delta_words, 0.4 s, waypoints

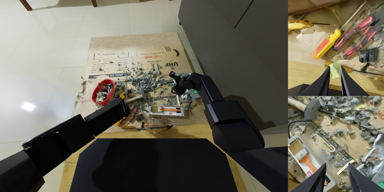R 190 603 396, -31 91 27, 65 0 76, 41. L -138 658 238, 0 100 0, 96 0 29, 20. Base. Camera 745, -1 86 50, 100 1 0

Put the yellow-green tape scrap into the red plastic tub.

R right 0 tipaway 0 open 1 L tipaway 0 close 11 B502517478
